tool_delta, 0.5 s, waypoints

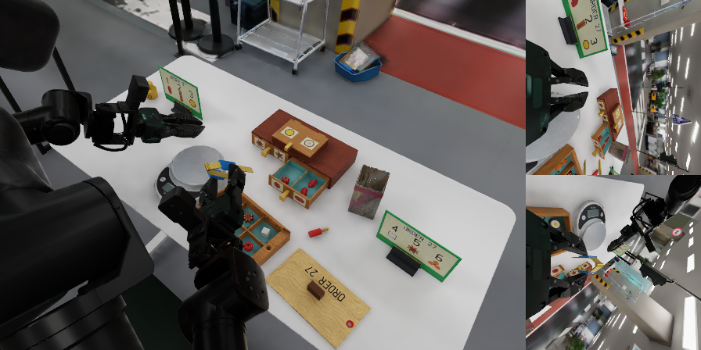R -88 643 550, -3 19 98, 80 -59 13, 44. L -174 714 779, 80 42 43, 47 0 -88, 15. Camera 805, 0 76 65, 100 0 0

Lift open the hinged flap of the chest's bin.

R462515424469451574498 L531627580495505502493
